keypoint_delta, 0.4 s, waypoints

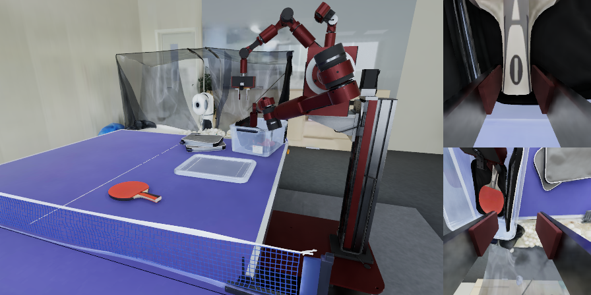R 149 148 1684, 1 100 1, -92 0 38, 48. L 205 448 1514, 5 93 36, 75 21 -63, 35. Camera 482, 0 29 96, 100 0 0

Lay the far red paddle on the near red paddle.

R500502497495500502503500498 L501500500505502496495499504
